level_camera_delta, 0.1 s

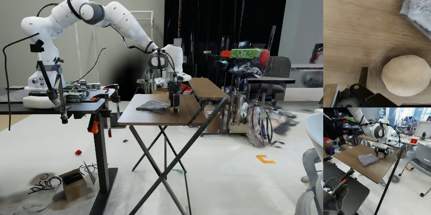R 68 342 1091, 0 100 0, -14 0 99, 87. Camera 357, 0 28 96, 100 0 0

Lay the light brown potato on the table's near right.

R500500500500500500497
